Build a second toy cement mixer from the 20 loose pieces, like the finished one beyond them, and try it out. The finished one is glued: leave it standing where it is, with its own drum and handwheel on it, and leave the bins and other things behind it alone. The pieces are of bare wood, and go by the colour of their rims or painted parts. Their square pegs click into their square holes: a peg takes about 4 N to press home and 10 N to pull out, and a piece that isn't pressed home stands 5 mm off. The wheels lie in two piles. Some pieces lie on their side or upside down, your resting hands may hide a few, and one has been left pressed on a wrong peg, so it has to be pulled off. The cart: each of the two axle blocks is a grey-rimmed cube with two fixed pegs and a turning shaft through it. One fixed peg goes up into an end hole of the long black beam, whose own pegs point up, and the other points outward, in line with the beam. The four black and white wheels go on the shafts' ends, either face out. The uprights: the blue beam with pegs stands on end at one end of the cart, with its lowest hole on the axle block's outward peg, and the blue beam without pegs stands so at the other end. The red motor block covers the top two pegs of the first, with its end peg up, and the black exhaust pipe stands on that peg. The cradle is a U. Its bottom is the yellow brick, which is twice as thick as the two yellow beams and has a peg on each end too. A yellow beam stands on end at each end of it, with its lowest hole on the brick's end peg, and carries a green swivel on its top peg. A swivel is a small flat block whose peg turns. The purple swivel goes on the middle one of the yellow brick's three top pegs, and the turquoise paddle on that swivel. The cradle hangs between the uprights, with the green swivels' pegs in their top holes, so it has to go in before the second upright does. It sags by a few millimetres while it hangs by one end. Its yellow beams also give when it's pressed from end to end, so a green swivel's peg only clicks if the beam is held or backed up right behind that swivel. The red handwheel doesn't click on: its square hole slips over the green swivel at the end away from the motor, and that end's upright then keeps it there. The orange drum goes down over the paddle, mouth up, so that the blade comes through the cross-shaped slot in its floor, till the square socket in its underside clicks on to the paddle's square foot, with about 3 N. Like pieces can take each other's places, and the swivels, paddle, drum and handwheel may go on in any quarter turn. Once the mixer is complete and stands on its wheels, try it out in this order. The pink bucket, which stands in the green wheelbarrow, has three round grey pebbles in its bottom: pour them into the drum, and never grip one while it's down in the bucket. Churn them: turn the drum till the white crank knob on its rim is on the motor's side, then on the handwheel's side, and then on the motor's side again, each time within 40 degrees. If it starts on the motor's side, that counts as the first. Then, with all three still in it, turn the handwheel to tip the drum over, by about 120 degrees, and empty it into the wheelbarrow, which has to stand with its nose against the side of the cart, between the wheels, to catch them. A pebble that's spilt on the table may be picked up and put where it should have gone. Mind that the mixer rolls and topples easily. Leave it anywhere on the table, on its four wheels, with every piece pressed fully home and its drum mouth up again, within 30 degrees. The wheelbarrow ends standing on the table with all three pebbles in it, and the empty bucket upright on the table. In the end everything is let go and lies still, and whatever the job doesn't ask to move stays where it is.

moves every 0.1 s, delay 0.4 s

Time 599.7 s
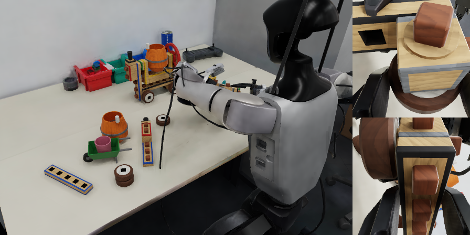C535 R545621468401493508509406533031e631610447 L541628459583553485509460409052e509592417

R499504498500499497490 L499504498499500500490
R499502499500499498490 L499507497498500500490
R499502499 L499506497
R499502499 L499505497
R500502499 L499505498
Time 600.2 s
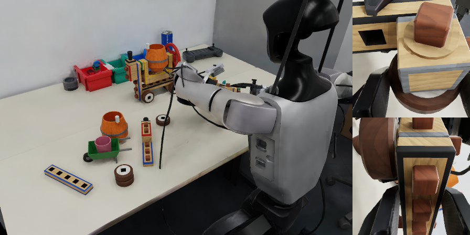C535 R545621468401493508509406533031e631610447 L541628459583553485509460409052e509592417

R500502499 L500505498
R500503498 L500505498
R500503498 L499505498
R500503498 L499505498
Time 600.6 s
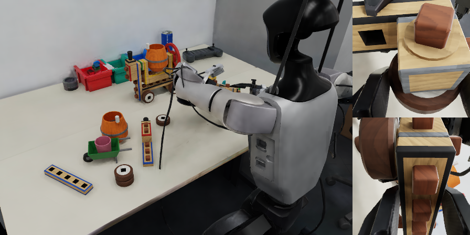C535 R544621468400494507508406533031e631610447 L541628459583553485509459409052e509592417

R500503498 L499505498
R500503498 L500505498
R500503498 L500505498
R500502499 L500504498
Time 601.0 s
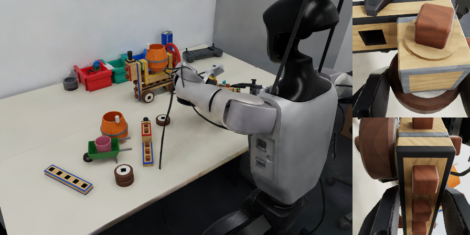C535 R544621468400494507508406532031e631610447 L541628459583553485509459409052e509592417

R500502499 L499504498
R500502499 L500504498
R500502499 L500504498
R500502499 L500503498
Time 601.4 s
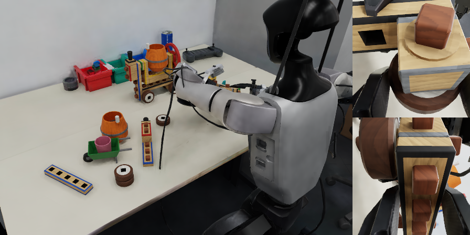C535 R544621468400495507507406532031e631610447 L541629459583553485509459409052e509592417

R500502499 L500503498
L500503498
L500503498
R500502499 L500503498
L500503498
L499503498
L500503498
L499503499
L500503499
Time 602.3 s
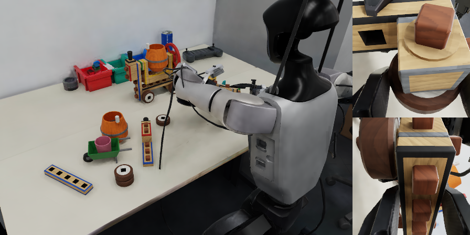C535 R544621468400495507507406532031e631610447 L541629459583553485509459409052e509592417

L500503499
L500502499
L499502499
L500502499499500500515
L500502499499500500515
L500502499499500500514
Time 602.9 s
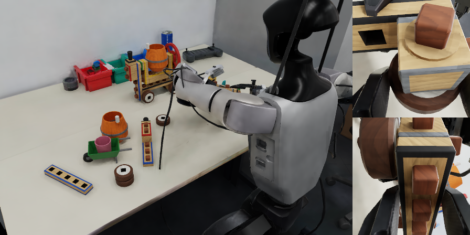C535 R544622467400495506507406533031e631610447 L541629459583553484509459409052e509592417

R499494502 L501502499
R499494502 L501502498
R499494501 L501502498
R499495501 L502502498
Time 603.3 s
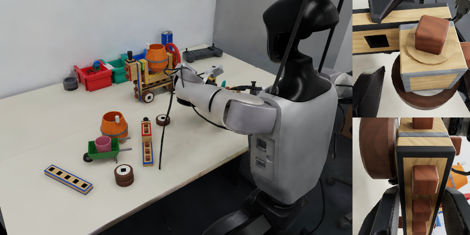C535 R545623467400498506504406534031e631610447 L541629459583553485510459409064e509592417

R499495502 L502502498
R499495502 L502502498
R499495502 L502502498
R499495502 L502502498
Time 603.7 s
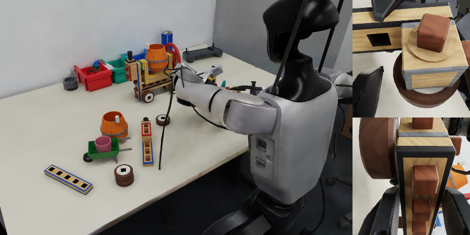C535 R545623467400498506504406534031e631610447 L540629459583553486510459409066e509592417

R499495501 L502503498
R499495502 L503502498
R499496501 L502502498
R499496501 L502502498
R499496501 L502502498
R499496501 L502502498
R499496501 L501502498
R499496501 L501502498
R499496501 L501502498
R500497501 L501502499
R500497501 L500502499
R500497501 L500502499
R500497501 L501502499
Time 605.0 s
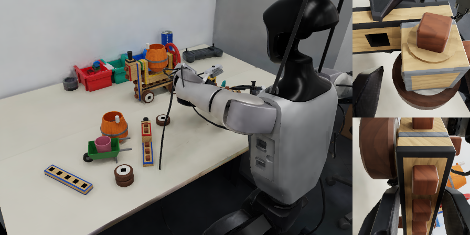C535 R544623467400497506505406533031e631610447 L541629459584553485510459409066e509592417

R500497501 L501502498
R499498500 L501502498
L501502498
L500502499
L500502499
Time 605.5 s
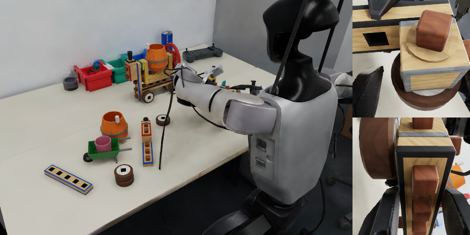C535 R544622467400496506505406533031e631610447 L541629459584553485510459409066e509592417

L501502499
L501502498
L501502498
L502502498
L501502499
R503495503500493500490 L501502498
R506489506500487500490 L501502498
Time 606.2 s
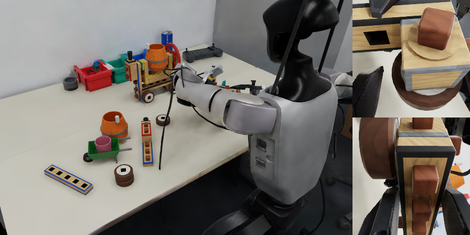C535 R544622467400496506506406533031e631609448 L540629459584553485510459409066e509592417

R510486509499480499490 L501502498
R513487509497476497490 L501502499
R514489508497478497490 L499503497500500501500
R515492507497481497490 L498503495500501502500
R511499504497489497490 L485504484501503510500
R507502502497495498490 L473506474502505518500
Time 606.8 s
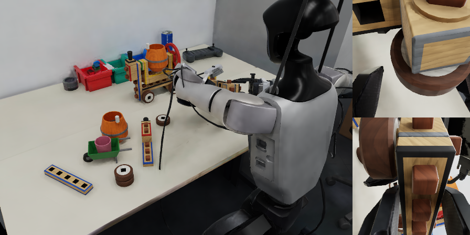C535 R545617469401494489502405532031e628607452 L540629459584553485510459409066e509592417

R505504501 L458507462504508527500
R502501501 L456510454504511530500
R501501502 L451511450504512533500
R501501502 L450512449504512534500
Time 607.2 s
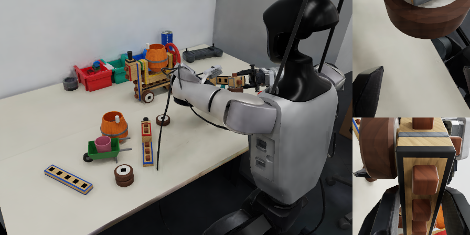C535 R548613471405496469494406533031e620606459 L537629456580558486512461409066e506590414

R501501502 L448512449504512534500
R501501502 L447512449504512534500
R501501502 L446512450504512534500
R501501502 L446511450505512535500
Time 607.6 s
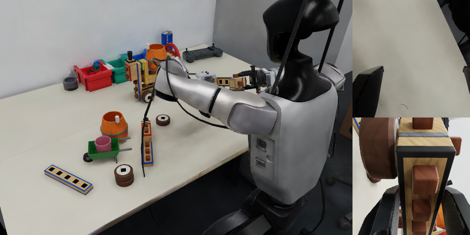C535 R549614471405496468493406534031e620606459 L518629440549586485515474405066e497578398

R501501502 L445510451505512535500
R501501503 L445509451504512535500
R501501502 L446508453504512535500
R501501502 L447507455504513535500
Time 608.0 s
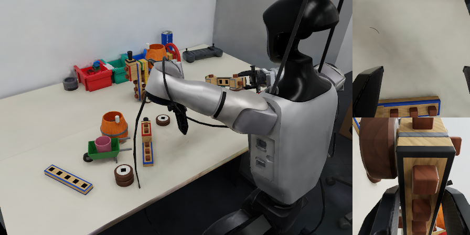C535 R549614471405496468493406534031e620606459 L500630423510599488513487402066e495572380

L454506463503512531500
L461505469501511526500
L478503483499509516500
L491502492498506508500
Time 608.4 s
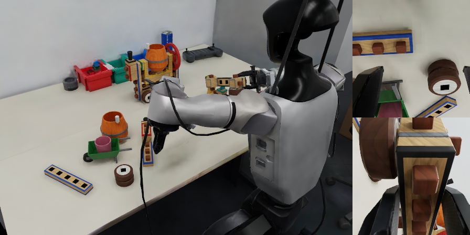C535 R549614471405496469492406534031e620606459 L484632408474597496508498400066e498574363

L500502500498504502500
L501503498
L501503498
L501503498
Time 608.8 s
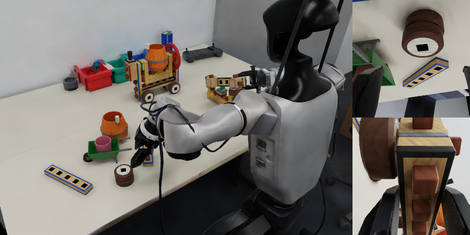C535 R549614472405496469492406534031e620606459 L472633398449586502499502400066e504578351

L501503498
L501503498
L502503498
L501503498
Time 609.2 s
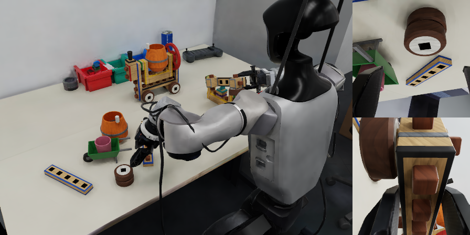C535 R549614472405496469492406534031e620606459 L472633398449586503499502400066e504578351

L501503498
L501503498
L501503498
L502503498
L501503498
L501503498
L501502498
L501503498
L501503498
L501503498
L501502498
L501502498
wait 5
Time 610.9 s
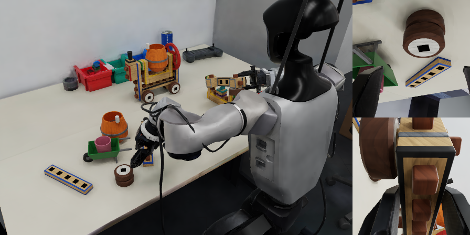C535 R549614472405496469492406534031e620606459 L473633398450586502498502400066e504578351

hold
hold
L493509501
L486518501
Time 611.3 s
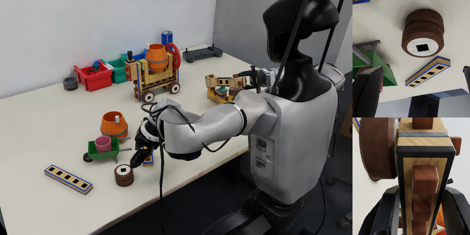C535 R549614472405496469492406534031e620606459 L472633397449586502498501400066e504578351

L480524499
L478525497
L480523498500498501500
L482522498
L486519498
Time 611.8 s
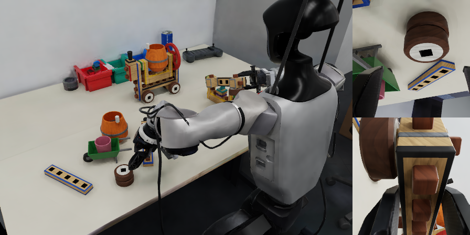C535 R549614472405496469492406534031e620606459 L470638398450586502496500400066e501577355

L488518497
L492510498
L495504498
L497500497
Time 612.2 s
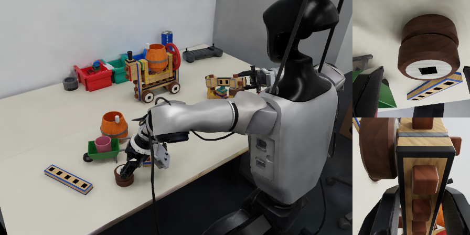C535 R549614472405496469492406534031e620606459 L464646398449586502495499400066e497577361

L498500497
L498500498
L498500497
L499500497
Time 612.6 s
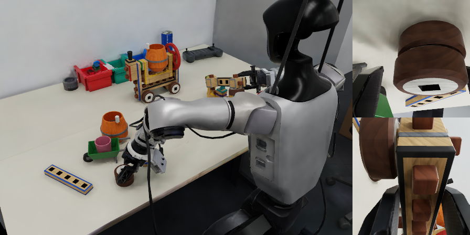C535 R549614472405496469492406534031e620606459 L463649399449586502496500400066e496577363

L499500497
L499500498
L499500498
L499500498
L499500498
L499500498
L499500498
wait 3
L499500500500500500460
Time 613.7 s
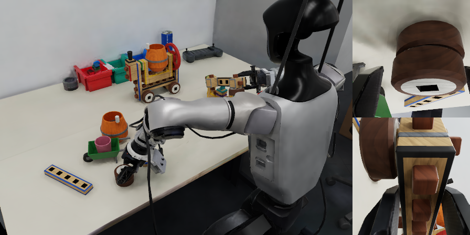C535 R549614472405496469492406534031e620606459 L462649398449586502497500400066e496577363

L500500500500500500460
L500500500500500500460
L501500500500500500460
L501500500500501500460
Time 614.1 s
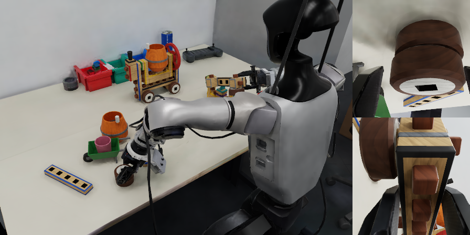C535 R549614472405496469492406534031e620606459 L462649398449586502497500400060e496577363

L501500500500501500460
hold
hold
hold
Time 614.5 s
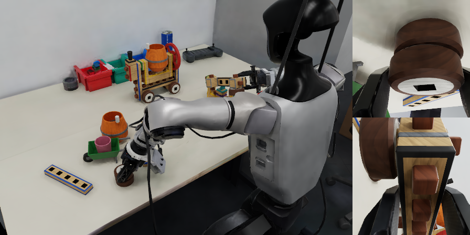C535 R549614472405496469492406534031e620606459 L462649398449586501498500400051e496577363

hold
R492503495504498498490 L501486501
R484506490508496496490 L501472501
R474511483513494493490 L506456505500504499490
R468513479515493492490 L512450511500509498490
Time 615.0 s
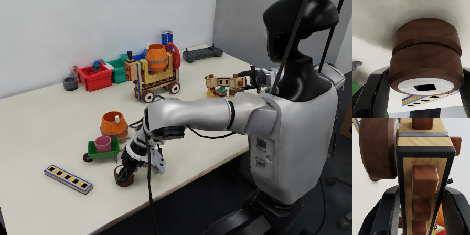C535 R549614472405496469492406534031e620606459 L462649398449586501497500400051e496577362

R463514477518492491490 L518440515500513497490
R461515476519491490490 L521434517500514497490
R465517477517491490490 L525431520501516496490
R470517480515493491490 L526431522502517496490
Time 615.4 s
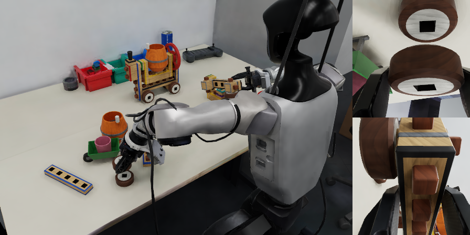C535 R542617467407507463484404522031e617606461 L463635399449586505496503400051e500577356

R479513486510495494490 L534438529503523495490
R486509490507497496490 L542445537505528494490
R493505495504498498490 L552463543506533492490
R496502497 L557477547507536491490
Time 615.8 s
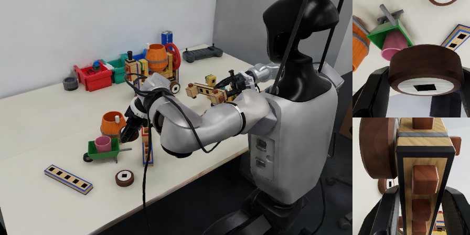C535 R529621459413524457474404500031e611607463 L470613405453587514479504402051e502577353

R497500497 L560489550507538490490
R498500498 L561494551508539490490
R498500498 L560500551508539490490e489495536
R498500498 L559503550509538491490e488500542
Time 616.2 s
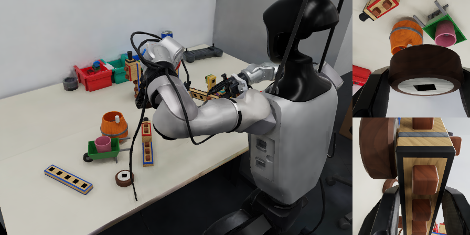C535 R526623457415529456470405494031e608608464 L482599416465588531450510414051e500573358

R498500498 L556511549510536492490
R498500498 L552515547512534494490
R498499498 L540523536509526495490
R498499498 L530521529507519496490
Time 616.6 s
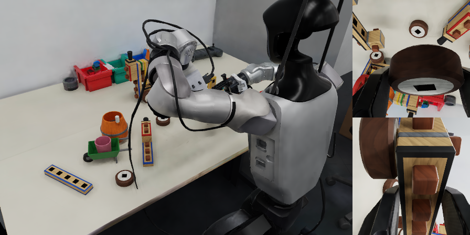C535 R526623456415530456470405493031e608608464 L502600433495589546419523446051e497569369

R498499498 L518515519506510498490
R498499499 L512513512504504499490
R498499499 L505506506503501499490
R499499498 L505500504
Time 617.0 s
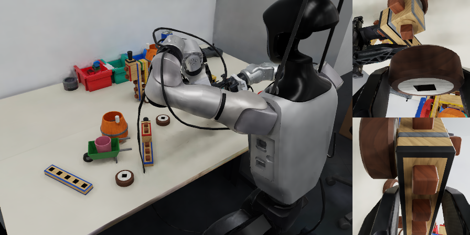C535 R526624456415530456470405493031e608608464 L519609446521584550407533482051e494572383

L503496503
L503496502
L503496502
L503496502
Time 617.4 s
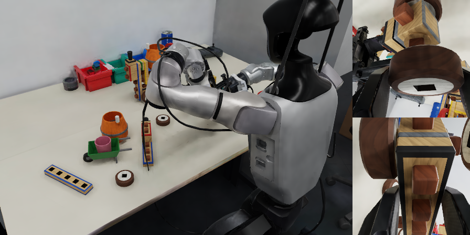C535 R526623456415530456470405493031e608608464 L522614450525583551407535489051e493575387

L502496503
L502496503
L502496503
L502496502
L503496502
